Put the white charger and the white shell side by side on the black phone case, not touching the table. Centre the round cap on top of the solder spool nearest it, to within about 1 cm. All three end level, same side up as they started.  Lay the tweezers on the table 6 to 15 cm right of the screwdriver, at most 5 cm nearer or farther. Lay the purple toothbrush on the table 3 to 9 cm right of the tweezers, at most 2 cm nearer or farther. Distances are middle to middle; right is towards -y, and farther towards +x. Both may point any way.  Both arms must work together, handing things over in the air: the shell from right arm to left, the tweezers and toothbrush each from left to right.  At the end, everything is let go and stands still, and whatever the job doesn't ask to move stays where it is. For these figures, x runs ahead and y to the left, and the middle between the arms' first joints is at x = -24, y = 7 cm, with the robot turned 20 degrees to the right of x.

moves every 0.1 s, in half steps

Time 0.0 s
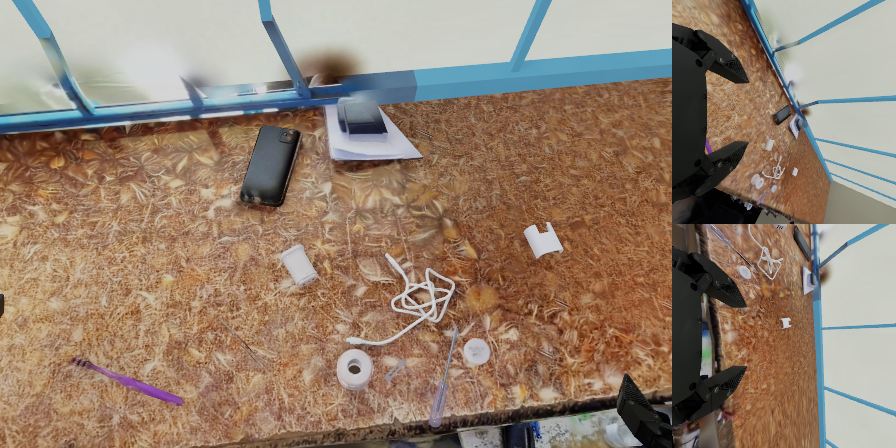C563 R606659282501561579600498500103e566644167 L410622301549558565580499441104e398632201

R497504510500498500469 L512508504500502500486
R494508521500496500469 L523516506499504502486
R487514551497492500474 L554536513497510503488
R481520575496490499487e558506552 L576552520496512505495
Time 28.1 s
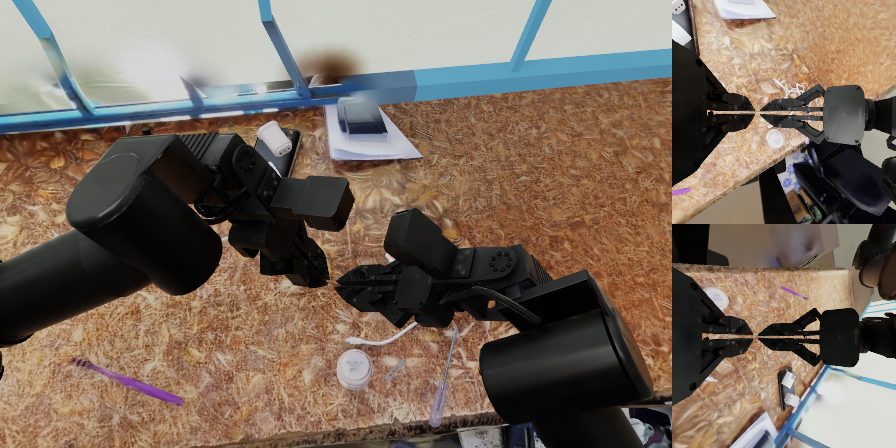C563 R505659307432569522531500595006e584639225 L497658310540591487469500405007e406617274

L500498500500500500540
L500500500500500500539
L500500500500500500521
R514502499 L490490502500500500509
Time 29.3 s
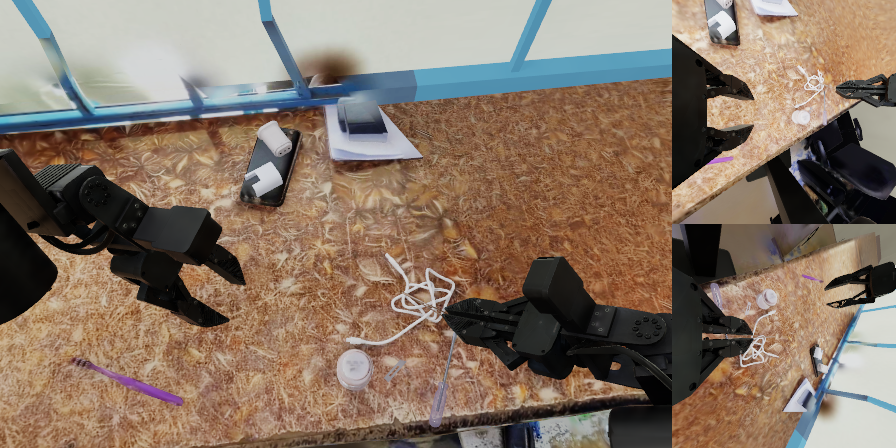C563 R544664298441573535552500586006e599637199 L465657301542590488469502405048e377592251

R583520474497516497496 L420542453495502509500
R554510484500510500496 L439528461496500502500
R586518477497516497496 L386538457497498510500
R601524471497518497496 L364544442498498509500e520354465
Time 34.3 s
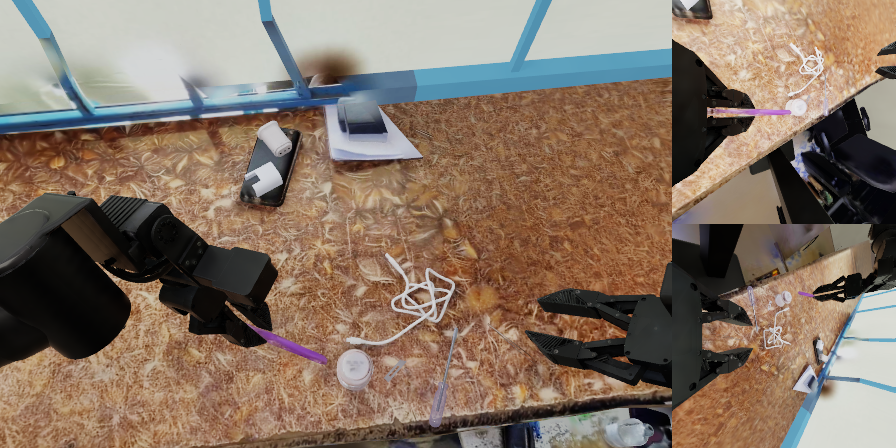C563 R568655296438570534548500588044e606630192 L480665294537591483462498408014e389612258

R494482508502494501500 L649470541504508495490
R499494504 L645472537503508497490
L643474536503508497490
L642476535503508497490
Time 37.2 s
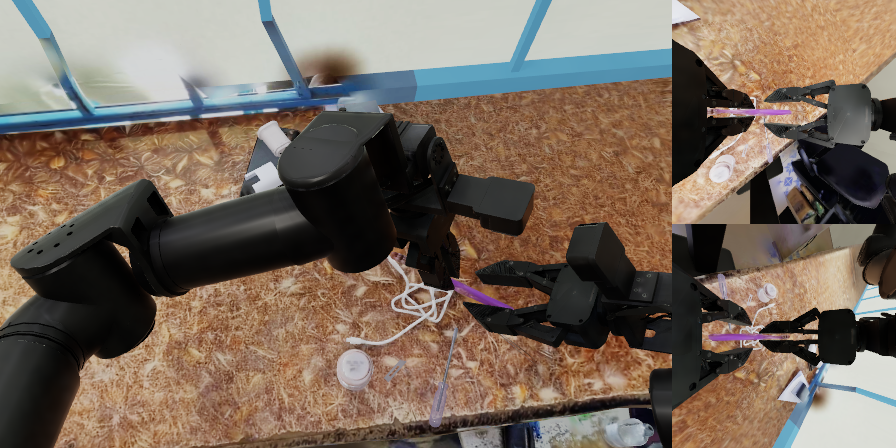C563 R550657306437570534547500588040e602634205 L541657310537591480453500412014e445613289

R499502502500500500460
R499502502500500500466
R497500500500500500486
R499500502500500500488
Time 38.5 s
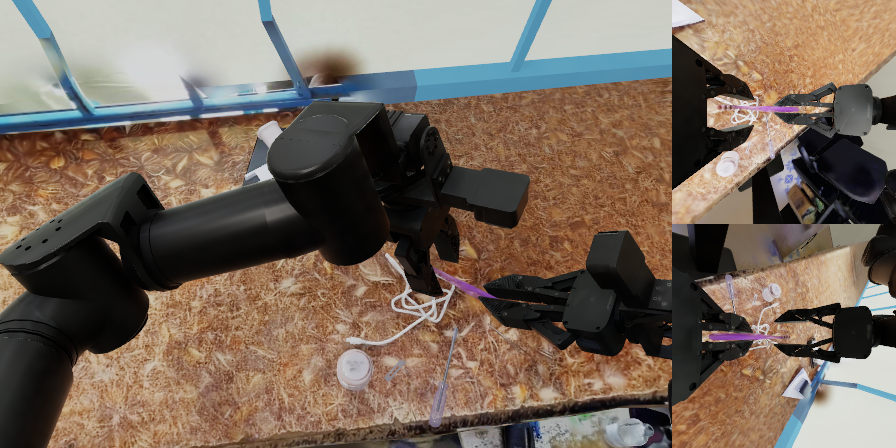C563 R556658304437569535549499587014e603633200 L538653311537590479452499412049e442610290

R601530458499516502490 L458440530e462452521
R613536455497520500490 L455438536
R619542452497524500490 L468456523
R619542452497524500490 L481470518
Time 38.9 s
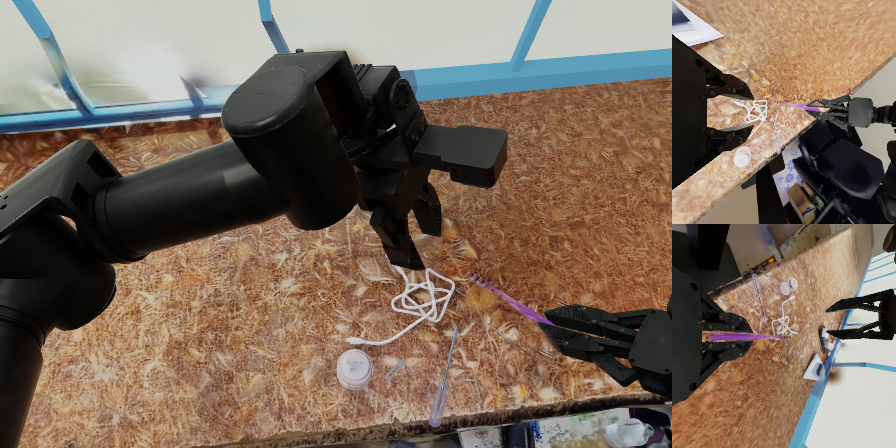C563 R578664296443569544560499580014e603632186 L531644315537591480453500412049e436603292

R602546456497520500490 L492486507
R587548462499516502490 L498492506e492478507
R555552473499510502490 Le492478507
R535558482499508502490 L497498507
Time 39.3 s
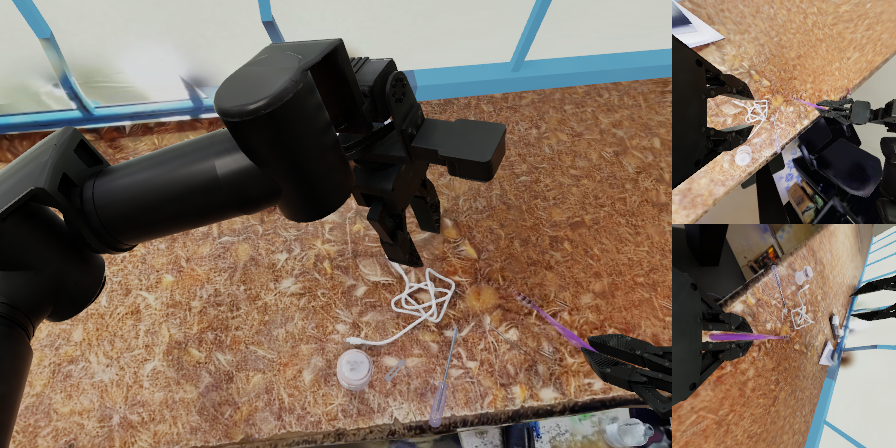C563 R593673290447569549567499574014e601632178 L531642316537591480453500412049e435601293

R515552491 L497500503
R504548495
R497534497
R497524497
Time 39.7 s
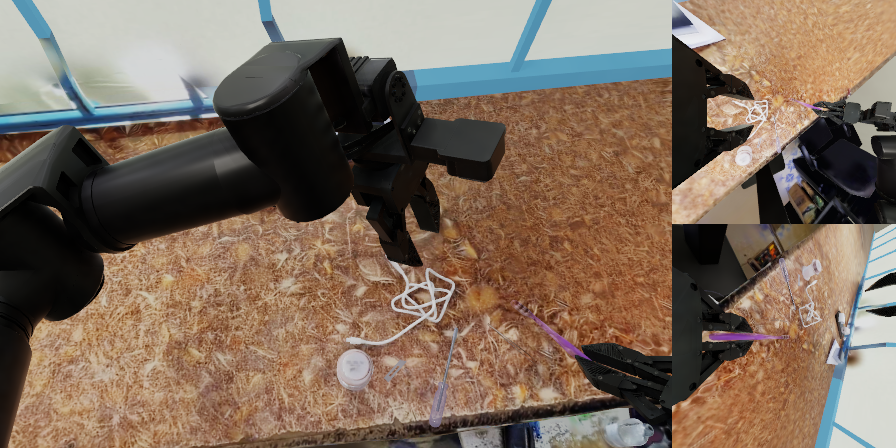C563 R594681289447569549568500573014e599634177 L530642316537591480453500412049e435600293

R501514498 Le496486505
R500510500 Le496484505
R500504500 L498498506
L499498504
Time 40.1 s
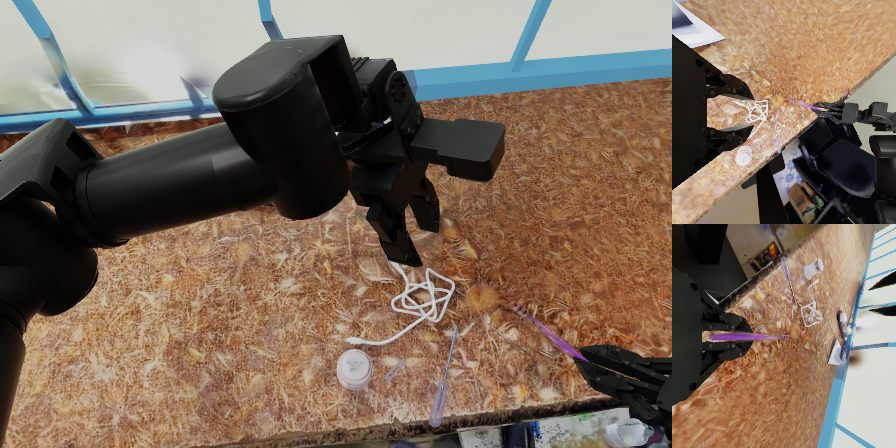C563 R594683289447569549568500573014e598634177 L530642316537591480453500412049e434599294

hold
hold
R500500500500500500522
R500500500500500500522
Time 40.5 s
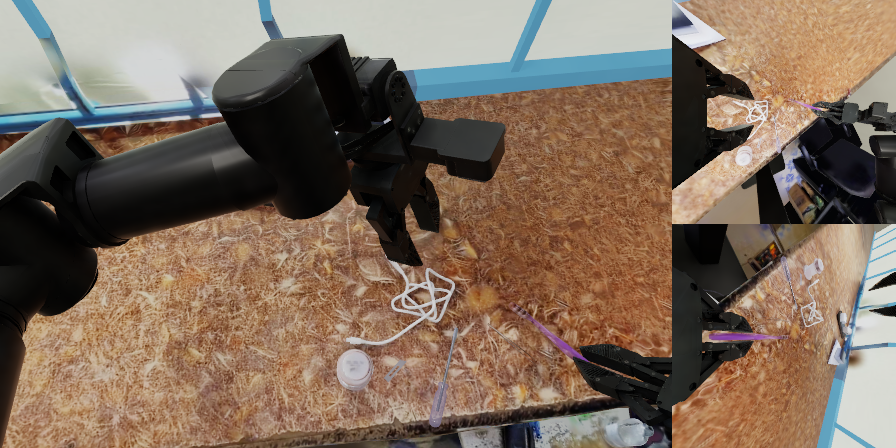C563 R594683289447569549568500573021e598634177 L530642316537591480453500412049e434598294

R500500500500500500518
R500500500500500500507
R501490498
R501480498
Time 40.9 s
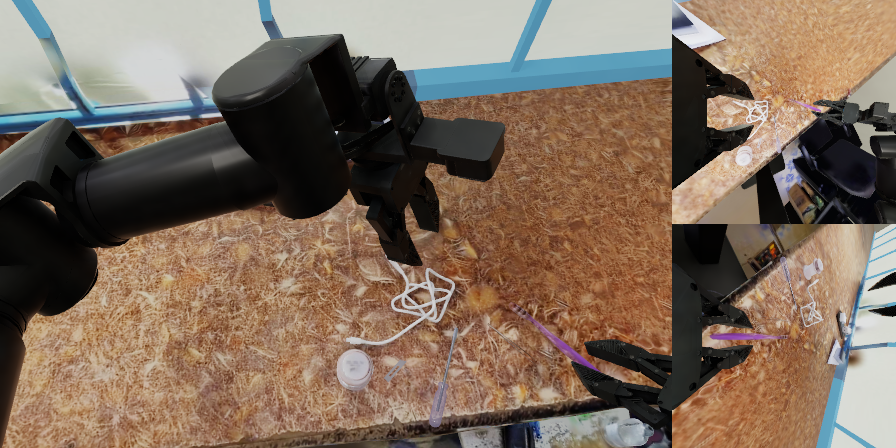C563 R595681289447569549568500573033e599633177 L530642316537591480453500412049e434598294

R510454490
R517436483
R527430476
R530434473
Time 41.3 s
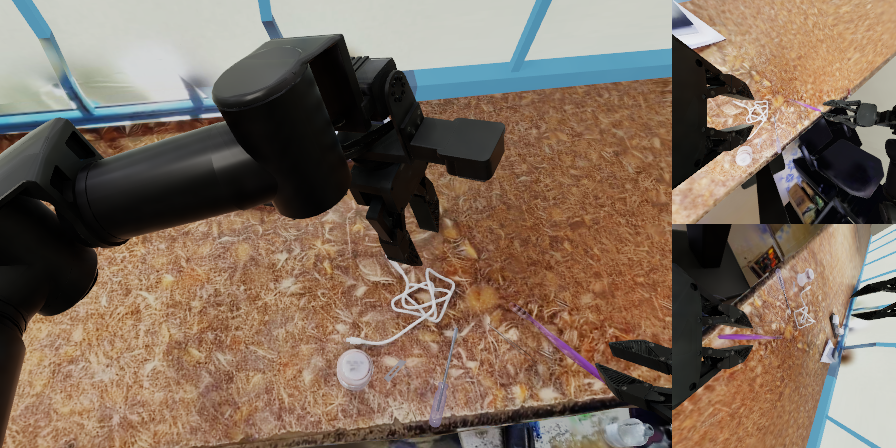C563 R598669286447569549568500573033e601631175 L530642316537591480453500412049e434598294

R526452477
R517470485
R506488492
R501496496
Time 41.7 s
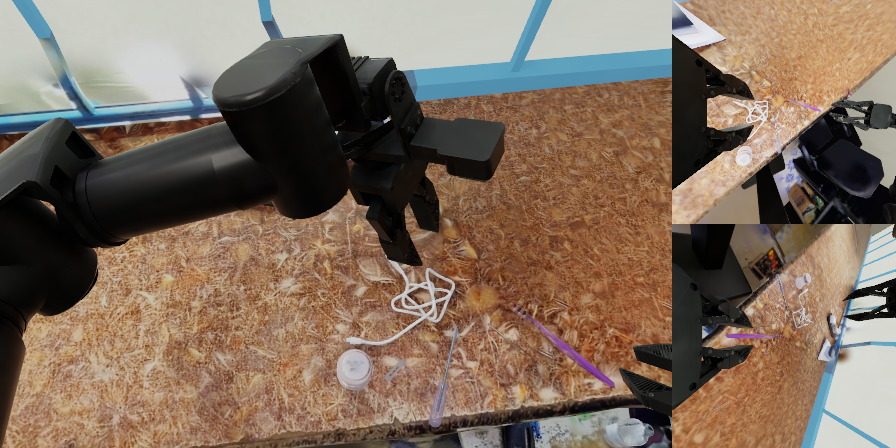C563 R601664284448569549568499573033e602629173 L530642316537591480453500412049e434598294

hold
hold
hold
hold
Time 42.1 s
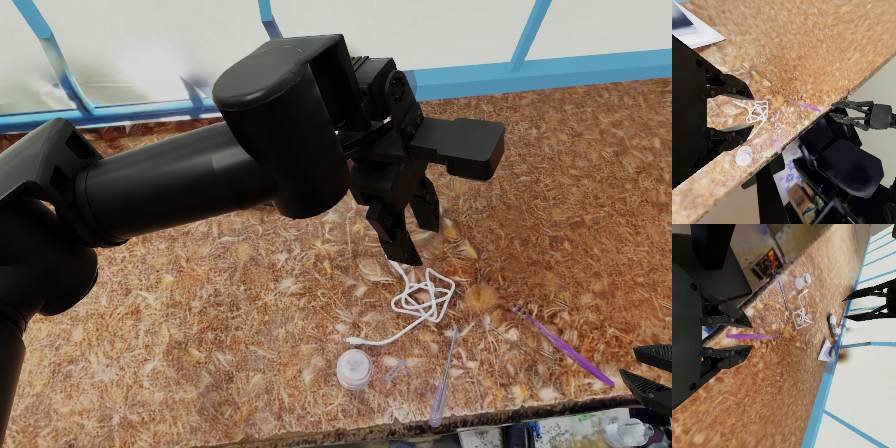C563 R601664283447569549568500573033e602629173 L530642316537591480453500412049e434598294

hold
hold
hold
hold
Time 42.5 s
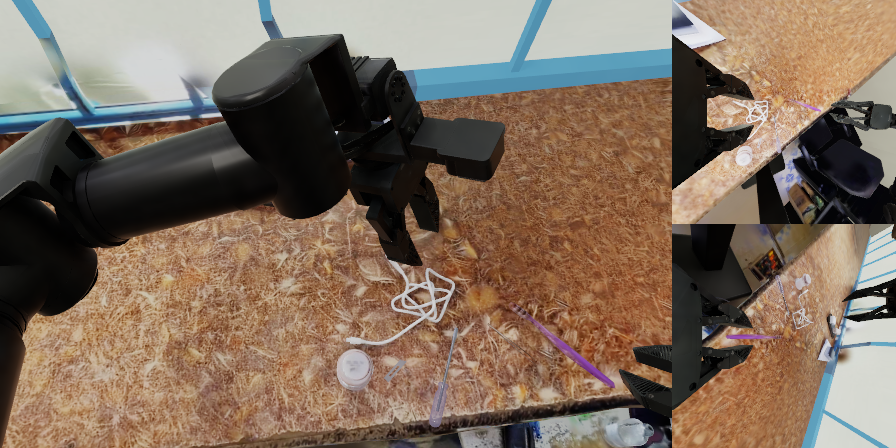C563 R601664283447569549568500573033e602629173 L530642316537591480453500412049e434598294

hold
hold
hold
hold
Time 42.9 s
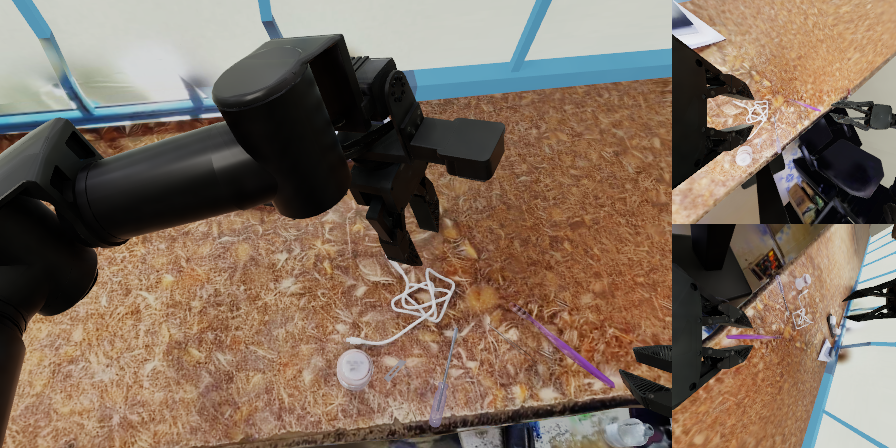C563 R601664283447569549568500573033e602629173 L530642316537591480453500412049e434598294

done
